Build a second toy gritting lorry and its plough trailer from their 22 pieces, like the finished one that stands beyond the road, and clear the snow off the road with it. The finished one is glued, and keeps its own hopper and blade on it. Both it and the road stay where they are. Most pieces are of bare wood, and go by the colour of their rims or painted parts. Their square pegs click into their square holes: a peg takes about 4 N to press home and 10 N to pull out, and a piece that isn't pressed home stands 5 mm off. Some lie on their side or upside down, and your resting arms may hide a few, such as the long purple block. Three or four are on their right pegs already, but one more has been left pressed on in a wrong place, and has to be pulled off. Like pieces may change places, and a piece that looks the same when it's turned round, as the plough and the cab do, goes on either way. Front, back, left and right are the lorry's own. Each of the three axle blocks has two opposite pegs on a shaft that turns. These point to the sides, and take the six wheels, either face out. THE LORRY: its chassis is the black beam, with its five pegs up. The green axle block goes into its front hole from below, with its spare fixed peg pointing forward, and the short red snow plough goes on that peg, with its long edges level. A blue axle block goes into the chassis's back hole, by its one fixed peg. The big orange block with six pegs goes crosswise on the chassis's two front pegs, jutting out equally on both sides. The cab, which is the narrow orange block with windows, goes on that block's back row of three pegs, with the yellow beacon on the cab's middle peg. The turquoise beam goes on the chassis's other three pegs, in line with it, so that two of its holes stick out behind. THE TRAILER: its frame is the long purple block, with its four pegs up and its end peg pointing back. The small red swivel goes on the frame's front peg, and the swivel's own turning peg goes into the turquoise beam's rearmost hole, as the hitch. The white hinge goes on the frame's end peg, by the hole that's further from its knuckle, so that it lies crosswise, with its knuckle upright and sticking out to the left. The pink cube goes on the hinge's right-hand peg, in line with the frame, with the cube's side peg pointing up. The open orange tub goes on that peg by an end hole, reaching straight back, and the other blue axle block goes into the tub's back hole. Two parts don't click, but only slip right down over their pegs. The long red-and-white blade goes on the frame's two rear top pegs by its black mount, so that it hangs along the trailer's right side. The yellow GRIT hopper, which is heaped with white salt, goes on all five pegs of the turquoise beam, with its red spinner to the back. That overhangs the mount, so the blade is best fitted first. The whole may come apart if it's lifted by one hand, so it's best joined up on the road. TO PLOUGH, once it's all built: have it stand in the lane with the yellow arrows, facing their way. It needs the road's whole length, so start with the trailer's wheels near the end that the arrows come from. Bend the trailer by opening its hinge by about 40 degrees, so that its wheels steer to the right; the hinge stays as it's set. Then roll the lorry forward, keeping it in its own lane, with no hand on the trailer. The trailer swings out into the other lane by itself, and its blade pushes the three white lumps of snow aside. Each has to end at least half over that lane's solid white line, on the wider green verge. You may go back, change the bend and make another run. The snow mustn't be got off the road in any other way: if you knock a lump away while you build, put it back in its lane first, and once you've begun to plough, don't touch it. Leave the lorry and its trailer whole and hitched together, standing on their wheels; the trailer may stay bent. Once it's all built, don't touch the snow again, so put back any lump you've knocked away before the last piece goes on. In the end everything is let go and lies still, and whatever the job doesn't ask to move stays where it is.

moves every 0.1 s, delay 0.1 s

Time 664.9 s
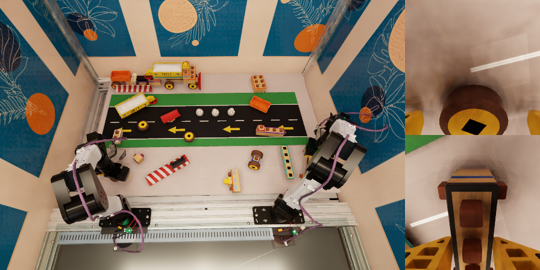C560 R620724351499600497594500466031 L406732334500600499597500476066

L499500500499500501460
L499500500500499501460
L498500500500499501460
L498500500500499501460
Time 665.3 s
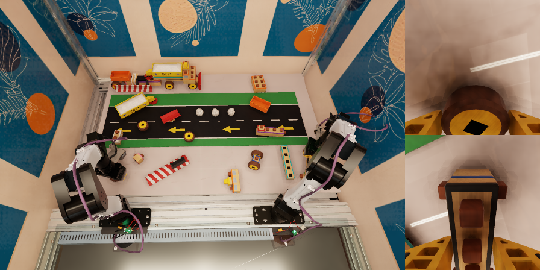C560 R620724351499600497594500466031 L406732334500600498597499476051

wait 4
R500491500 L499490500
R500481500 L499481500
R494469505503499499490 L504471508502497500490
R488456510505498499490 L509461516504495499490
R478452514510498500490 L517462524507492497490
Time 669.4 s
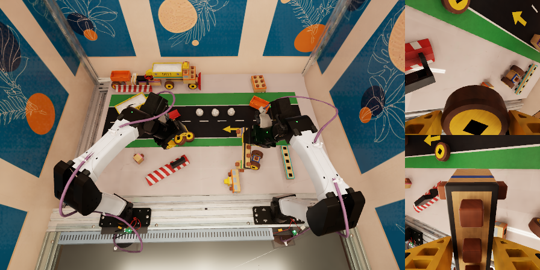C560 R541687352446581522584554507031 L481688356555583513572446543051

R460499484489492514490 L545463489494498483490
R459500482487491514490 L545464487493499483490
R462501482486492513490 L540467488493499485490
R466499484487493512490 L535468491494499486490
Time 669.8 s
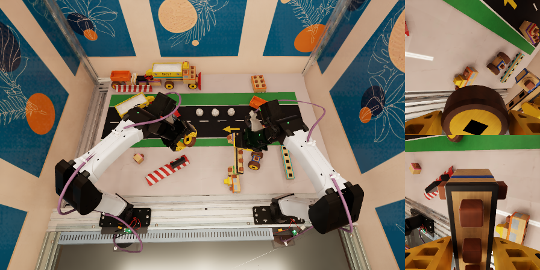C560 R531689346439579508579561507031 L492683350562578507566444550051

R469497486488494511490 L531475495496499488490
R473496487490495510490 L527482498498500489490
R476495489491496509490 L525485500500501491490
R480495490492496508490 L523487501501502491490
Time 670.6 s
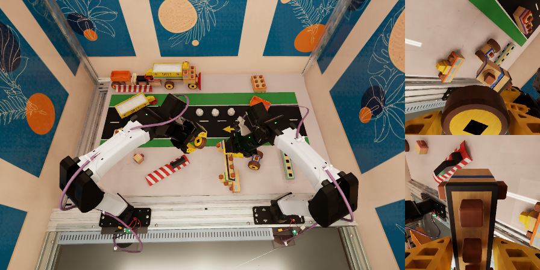C560 R523691340435576495576565503031 L500681348567574505560443556051

R484487498498498507490 L515495502502503495490
R485485500498498507490 L513496502502502495490
R486484501499498507490 L511495501502502495490
R487484502499499507490 L510494501503502495490
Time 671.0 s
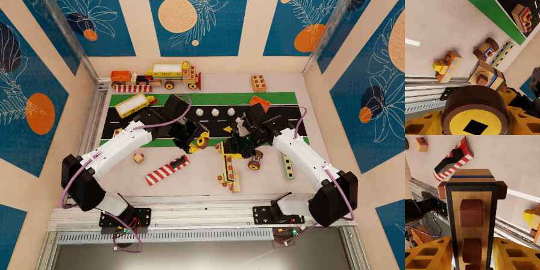C560 R522691340435576494576565502031 L502682349567574505560442556051

R487484501500498507490 L509494501503503496490
R487484502500498507490 L509494501503503496490
R487484502500498507490 L509494501502503496490
R488484502500498507490 L508494501502502496490
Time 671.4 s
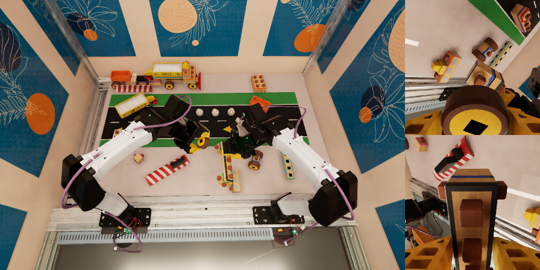C560 R522691339435576494576565501031 L502682349567574505559442556051

R488485502500498507490 L508493500502502496490
R488485503500498507490 L508492500503502496490
R488485503500498507490 L508493500503503496490
R488485502500498507490 L508493501503503496490
R488485502501498507490 L508493501503502496490
R488484502501498507490 L508493501503502496490
R489485502501498507490 L507493501503502496490
R489485503501498507490 L507493501503502496490
R489485502501498507490 L507493501503502496490
R489485502500498507490 L507493501503502496490
R489485502500498507490 L507493501503502496490
R489485502500498507490 L507493501503502496490
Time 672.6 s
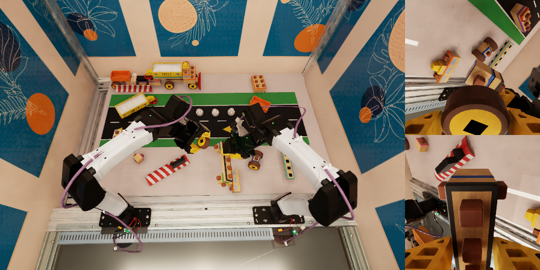C560 R521691339435576494576565501031 L503682349568573505559442556051

R489485502500498507490 L506494500502502497490
R489485502500498507490 L504495499501502497490
R489485502500498507490 L502496499
R490487502500498506490 L502497499
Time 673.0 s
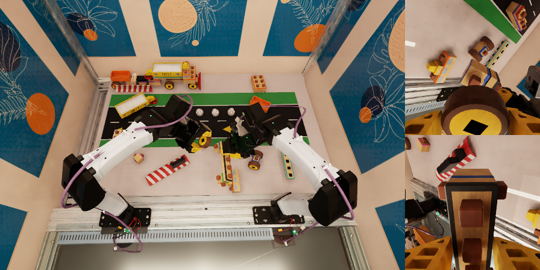C560 R520689340433574494574567502031 L504681349569572506558440554051

R493491500500498504490 L502497499
R496496500 L501497498
R498498499 L501497498
R498498500 L501497498
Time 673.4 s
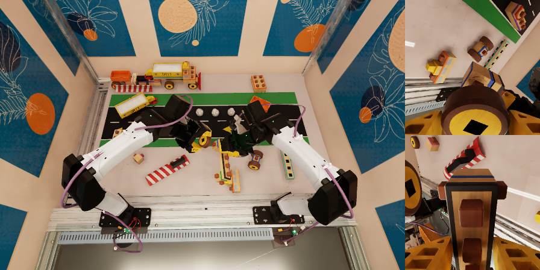C560 R519687340432573493573569502031 L504681349569572506558440554051

R498498500 L501498498
R499498500 L501497498
R499499499 L501497498
R499499499 L501497498
L504500499499503497490
L506502499498504496490
L507505499498504496490
L506505500498503497490
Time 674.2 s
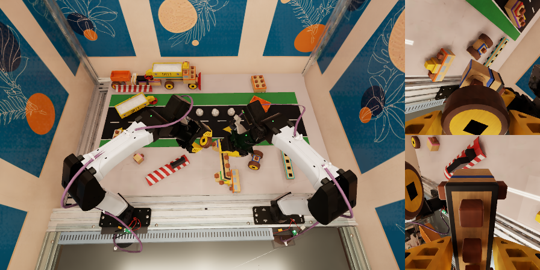C560 R519687340431572493572569502031 L505681349571570503558439554051

L506505501499503498490
L507504501
L507505501
L506504500
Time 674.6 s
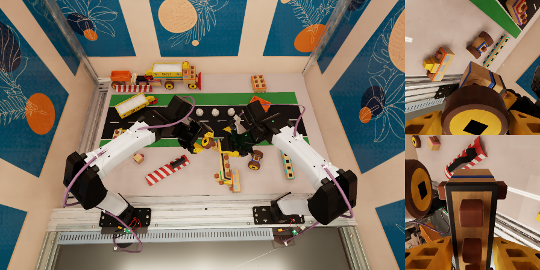C560 R519687340431572492572569502031 L506683349572570502558439554051

L504503500
L503502500
L502502499
L502502499
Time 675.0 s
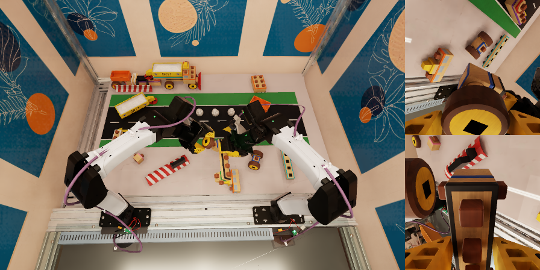C560 R519687340431572492572569502031 L507683349572569502558438553051

L502502499
L502502499
L502502499
L502502499
L502502499
L502502499
L502502499
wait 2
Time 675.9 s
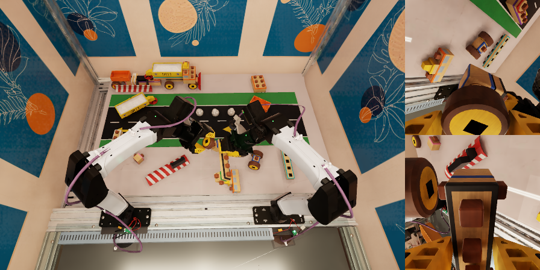C560 R519687340431572492572569502031 L507684349572569502558438553051

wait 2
L502502499
L504504499500499501490
L504504499
L502503501
L499502503
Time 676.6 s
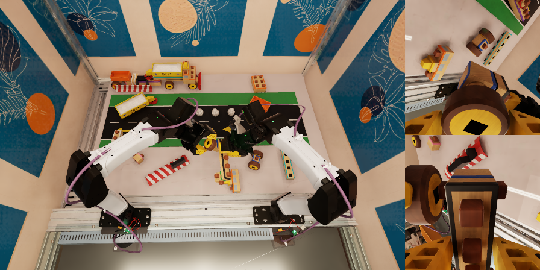C560 R519687340431572492572569502031 L509684348572569500559438553051

L498502504
L498502504
L498502503
L498502503
L498502503
L498501504
L498501504
L498501504
L498501503
L498501503
L498501503
L498501504
L498501504
L498501503
L498501503
L498501503
L498501503
L498501503
L498501503
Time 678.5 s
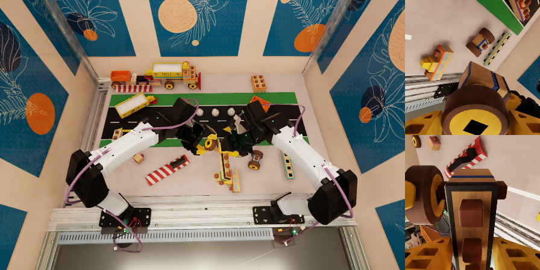C560 R519687340431572492572569503031 L509685348572569500558439554051

L498500503
L499500502
hold
hold
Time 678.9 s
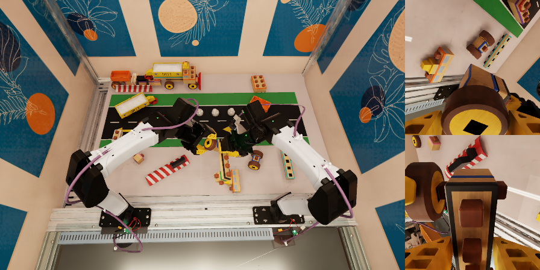C560 R519687340431572492572569503031 L509685348572570502558439554051

hold
L500499501
L500499502
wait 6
L500498501
L500498500
L500498500
L500498500
L500498500
L500498500
L500498500
L501498500
L500498500
L500498500
hold
L501498500
hold
hold
hold
hold
L500498500
hold
hold
L502500499
L504503498499500500490
L504503498
L504504499
L505505499
L505505499
L505505499
L504503501
L503502503500499499490
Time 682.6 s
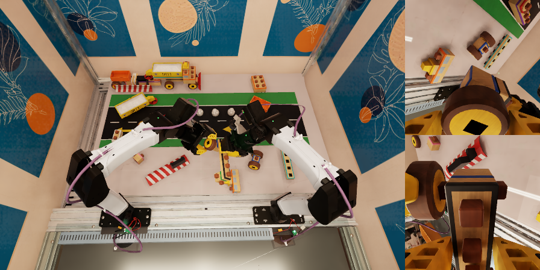C560 R519687340431572493572569502031 L509685349571570501558439554051

L502501503
L502501502
R499498500 L502501502
L501502501
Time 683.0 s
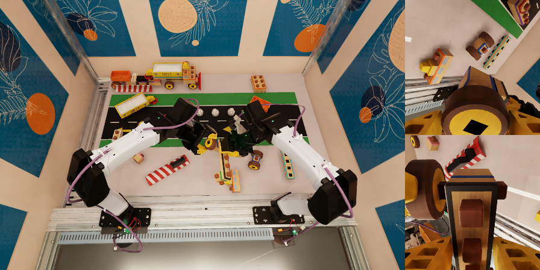C560 R519687340431572492572569502031 L510685349572570502558439554051

hold
hold
hold
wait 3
L500502500
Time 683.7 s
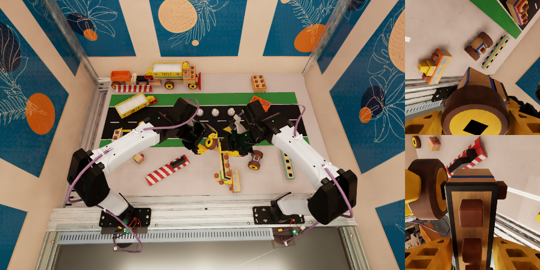C560 R519687340431572493572569503031 L510685349572569502557439554051

L499503499
L499502499
L499502499
L500502499
L500502499
L499502499
L499502499
L499502499
L499502499
L500502499
L499502500
L499502500
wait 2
R499499500500500501490 L502504499499499501490
R497497500501499502490 L504506498498498501490
R494493501503498505490 L504508498498498502490
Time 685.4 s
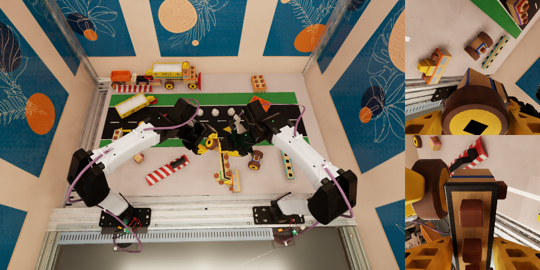C560 R519686340431572493572570503031 L510685349572569502557439555051

R491488501504497507490 L504510498498499502490
R488484502505496509490 L504511497498500502490
R485480502507495512490 L504513497498501503490
R483476502508494514490 L504514496497501503490
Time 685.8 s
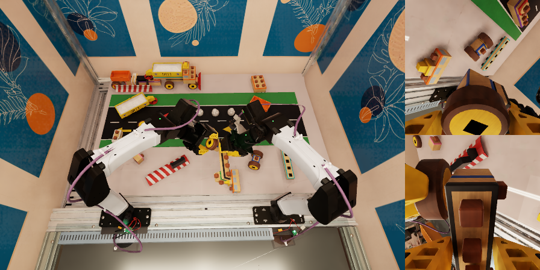C560 R519686340431572492572570503031 L511686349572569502556440556051

R481472503509493515490 L503514495497501503490
R481473503509493515490 L502514495497501501490
R481473503509493515490 L501515495498501499490
R481473502509493515490 L501514494499499501490
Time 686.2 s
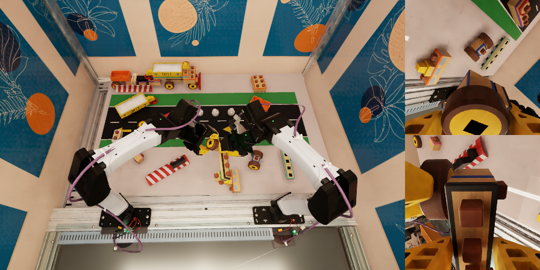C560 R519687340432573493573569503031 L511687349573568503556439556051

R480471502509493517490 L500512493500498505490
R479470502509492517490 L500510495498500508490
R479470502509492517490 L501509495497503510490
R479470503509492518490 L500508496495504507490
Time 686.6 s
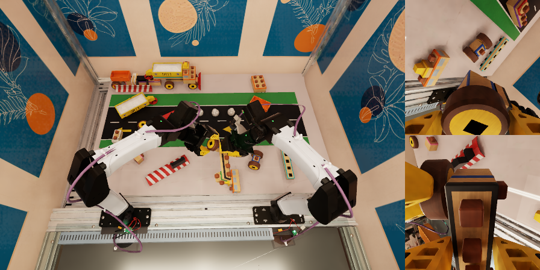C560 R519687340432573493573568502031 L512687349572569503555440557051

R479470503509493517490 L499509496494506503490
R484478502506495513490 L498506496498504501490
R488485501504496510490 L498503497500501501490
R490488501504497508490 L498502497
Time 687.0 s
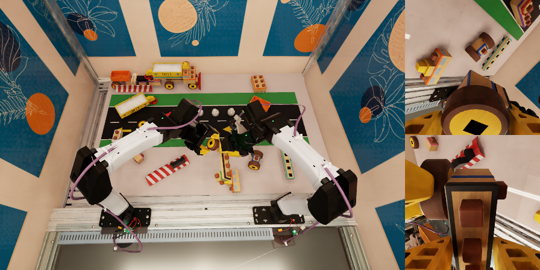C560 R519687340432573493573568502031 L512687349572570501557441557051

R493492500502498505490 L497500498501500501490
R495496500501499503490 L497499498
R497498500500500502490 L497498499502500500490
R499500499500500501490 L497497499
R500502499499501500490 L496496499
R502504498498501498490 L496495500
R504507498498502497490 L496493500503499500490
R506508498497502496490 L496493500503499499490
R506508498497502496490 L496492500
R505508497497502496490 L496492500
R505508497497502496490 L496492499
R505508497497502496490 L496492499
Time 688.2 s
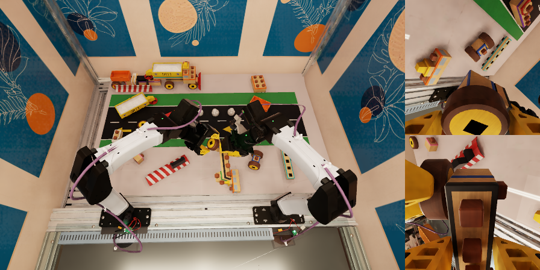C560 R519687340432573493573568502031 L512687350572569501556440557051

R505508497497502496490 L496492500
R505508497497502496490 L496492499
R505508497497502496490 L496492499
R505508497497502496490 L495492499
R505508497497502496490 L495492499
R505508497497502496490 L495492499
R505507498497502497490 L495492499
R504507498498501497490 L495491499
R504506499498501497490 L496491499
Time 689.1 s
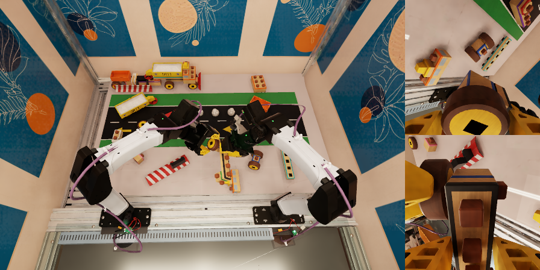C560 R520688340432573493573568501031 L512688349572569501556440557051

R504506499499501497490 L496491499
R504506499499502497490 L496491499
R504506499499502497490 L496491499
R504506499499502497490 L497491498
R505506500499502497490 L497490499
R505506500499502497490 L497490499
R505506500499501497490 L497490499
R505506500499501497490 L497490499
R505506500499502497490 L497490499
R505505500499502497490 L497490499
R505505500499502497490 L497490499
R505506500499501497490 L496490500
R500501501500500500490 L497493499501500500490
R497496501502499503490 L498496497
R497496501502499503490 L499496497501500500535
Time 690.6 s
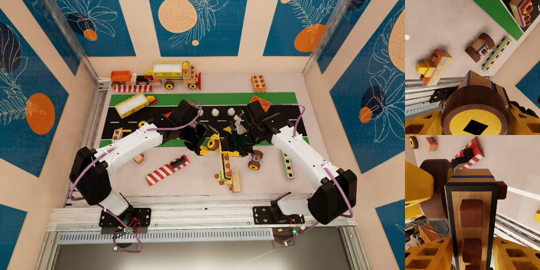C560 R519688340432573493573568501031 L512688349572569502556440557051

R497496501 L498496497500500500535
R498497500 L498496498500500500529
R498497500 L499498498
R498497500 L499499498
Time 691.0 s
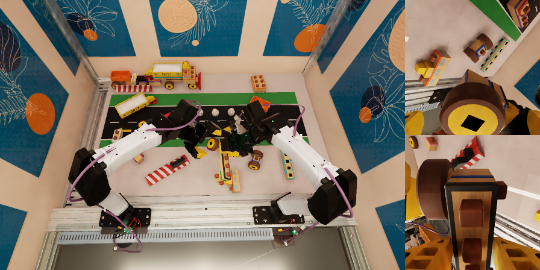C560 R519688340432573492573568501031 L511687350572569503556439556084

R498496500 L499499498
R498496500 L499500498
R498496500 L499499498
R498496501 L499500498
R498496500 L495496498
R498496500 L492493498
R498496500 L488488497
R498496501 L484485496
R498496501 L480482496
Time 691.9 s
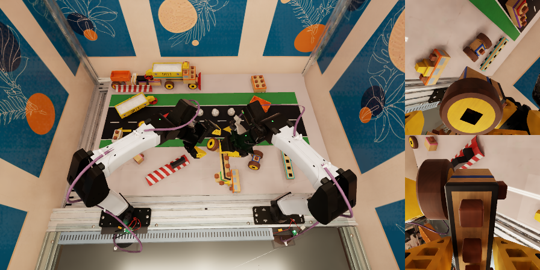C560 R519688340432573492573568501031 L509685349572569504555439557084

R498496501 L479479495
R498496500 L482481498499502502500
R498496500 L484485501498502503500
R505493499501502501490 L488501511495499509500
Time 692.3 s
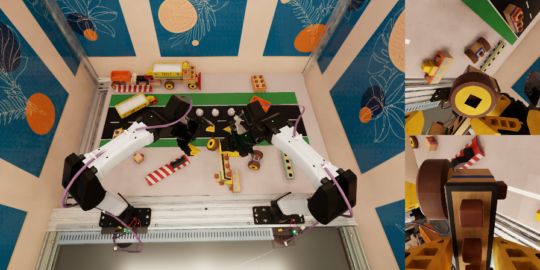C560 R519688340432573492573568501031 L504681351571570507555439558084

R512490498500504500490 L489515520493496514500
R512490497500504500490 L493521518493496514500
R519488491499507498490 L490534520492495518500
R524486486497509495490 L486537523491493520500
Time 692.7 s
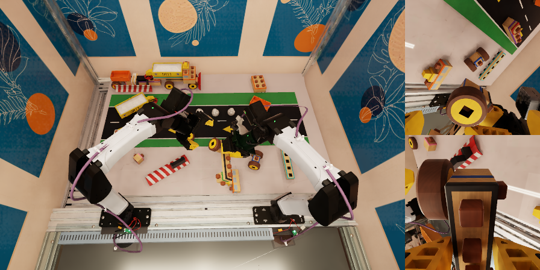C560 R521686339432573493573568499031 L503683357564577507558447562084

R524488486497509494490 L487530523493494518500
R528490482495511491490 L483534524493493520500
R532490480494513488490 L480537523492493522500
R529491483495512489490 L482533520492494519500
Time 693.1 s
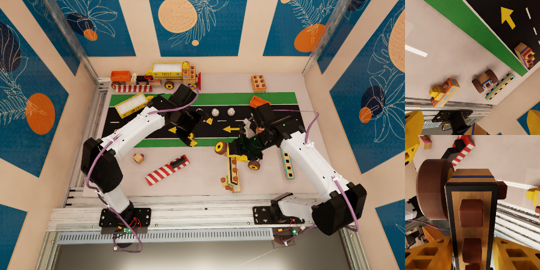C560 R528684333435576494576564489031 L501690365551586509560457568084

R526489489499511492490 L478537520491493521500
R522489495501510496490 L474540518490493523500
R517490500502508497490 L477535515491494521500
R509490508506505501490 L473539514490494522500
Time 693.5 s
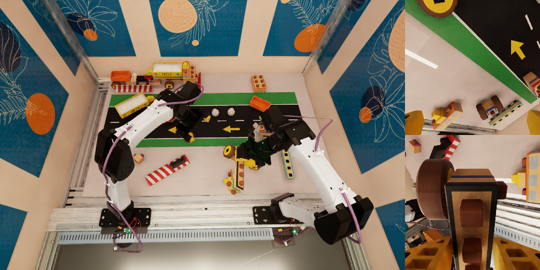C560 R534682330438578497577561481031 L498699373536593509561469573084

R502490515509502505490 L469540513490493524500
R500490516510501506490 L472535511490494522500
R497490517511499507490 L470537509490494522500
R495490515511498507490 L470536506490495521500
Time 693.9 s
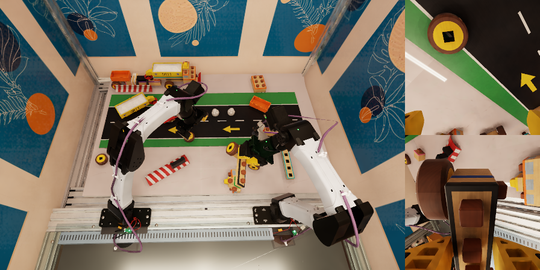C560 R534681332436577500575563480031 L494708379521598508562481576084

R495492515510498507490 L471533504490495520500
R496493512509498505490 L474532501490496517500
R497495510507498504490 L477529497491496514500
R498495509506499504490 L480527494492497512500
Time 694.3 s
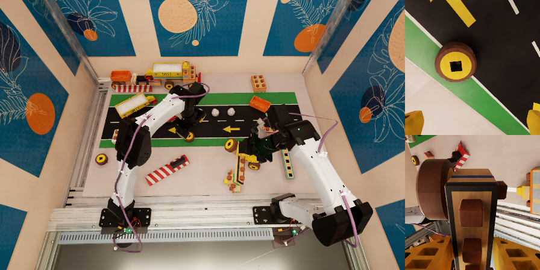C560 R534680334433574503573566484031 L490715383509599506561489578084

R498495508506499503490 L482525494492497510500
R498496508505499503490 L484524492492498509500
R498496507505499502490 L485527492491498509500
R499497507505499502490 L486528492491498508500
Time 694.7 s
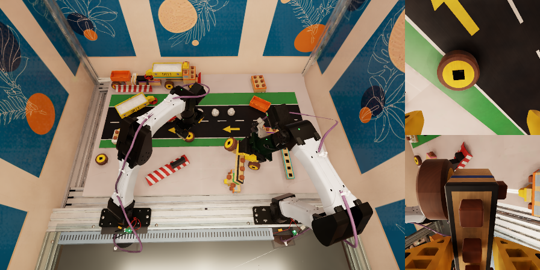C560 R533680334432574504572567485031 L489716383507600507561490579084

R499497507505499502490 L486530492491498508500
R499497507505499502490 L486529492492498507500
R499497507505500502490 L487527492492498507500
R499497507504500502490 L488525493493498507500
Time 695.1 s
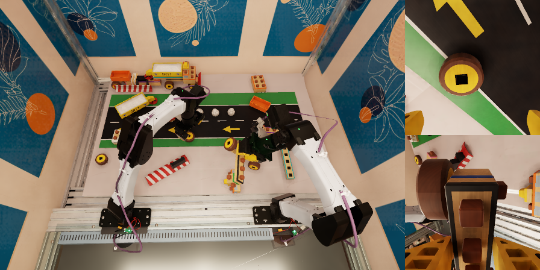C560 R533680335432573504572567486031 L488719383506600505561493579084

R499497507504500502490 L488523494493498506500
R499496507504500502490 L488523493493498506500
R499496507504500502490 L488522493493498507500
R499496507504500502490 L488521493493498507500
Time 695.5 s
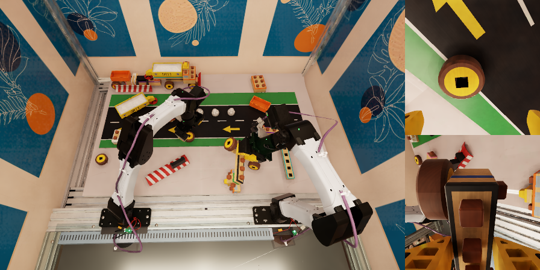C560 R533680335432573504572568486031 L488719383506600505561492579084

R499496507504500502490 L488520493493498506500
R499496507504500502490 L488520493493498506500
R499497506504500502490 L488520493493498506500
R499498504503500501490 L488520493493498506500
R499498503 L488520492493498506500
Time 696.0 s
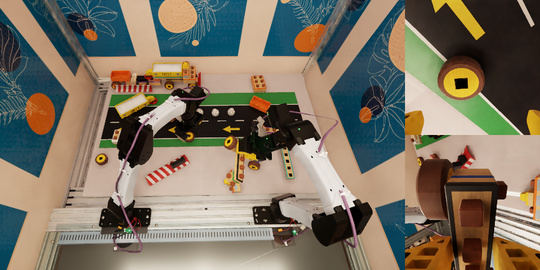C560 R533679336431572506571569487031 L488719383506600506561492579084

L488520492492498507500
L488519492492498507500
L488518492493498506500
L488518493493498506500
L488518493493498506500
L488518492493498506500
L488518492493498506500
L488518492493498506500
L488518493493498506500
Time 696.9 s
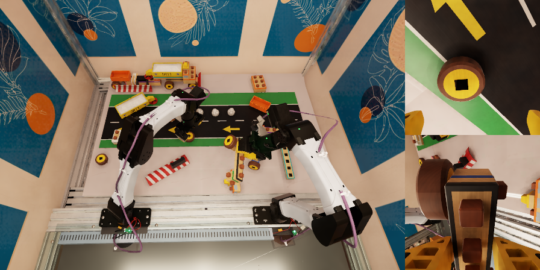C560 R533679336431572506571569488031 L488720383506600505561492579084

L488517493493498506500
L489516493493498506500
L490515492493499506500
L490514492493499506500
L490513492494499506500
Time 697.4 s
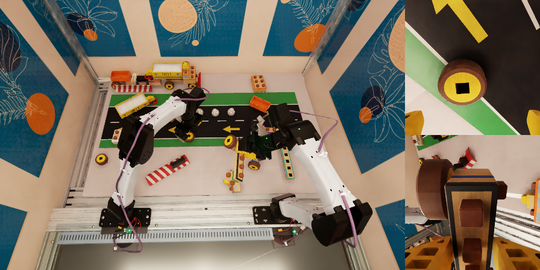C560 R533679336431572506571569488031 L488721383505600504560493579084

L490512492494499505500
L490511492494499505500
L490511492494499505500
L490511492494499505500
L490511492494499505500
L490511492494499505500
L490516493494499505500
L491518495494499504500
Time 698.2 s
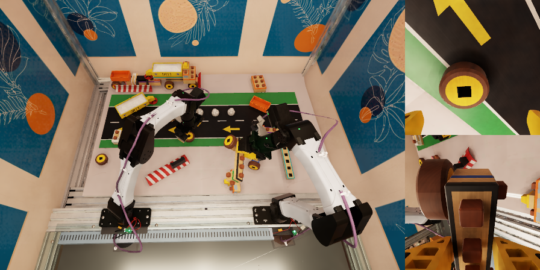C560 R533679336431572506571569488031 L487723383503600502560496580084

L493514496496499502500
L495511496497500501500
L498510497
L501509499
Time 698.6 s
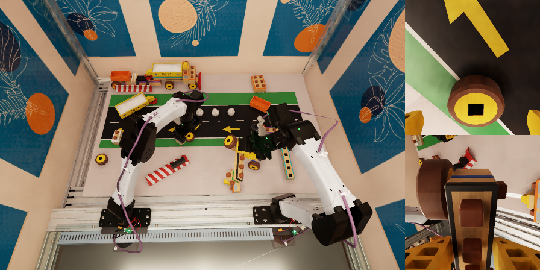C560 R533679336431572506571569488031 L484727381500600498559501581084

L502510501
L503511502
L504509503
L504509503
